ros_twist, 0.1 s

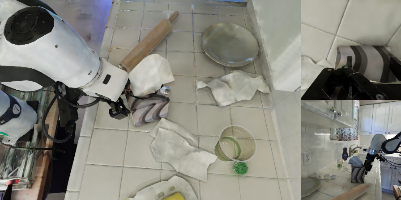R 443 -47 72, 28 8 -96, -25 97 1, 65. Camera 508 -305 595, 3 45 -89, 100 -6 0

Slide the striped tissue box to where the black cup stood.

twist: {linear: {x: 0.057, y: 0.071, z: -0.002}, angular: {x: 0.01, y: 0.01, z: -0.70}}
gripper: {position: 0.066}
